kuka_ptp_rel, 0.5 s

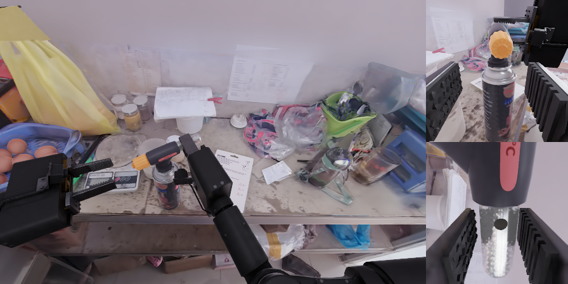R joints -53 103 -7 -68 -60 66 5, 498 128 232, 90 43 6, -13 11 99, 29. L joints -79 -75 91 -100 -106 64 92, 441 283 205, 37 -93 0, -93 -37 0, 47. Camera 237 117 530, 67 -11 -73, -6 -99 10

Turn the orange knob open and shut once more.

R: PTP_REL {A1 -0.45, A2 -0.57, A3 -0.41, A4 -1.32, A5 -0.23, A6 0.82, A7 -0.44}
R: GRIP(54.1)
L: GRIP(47.7)
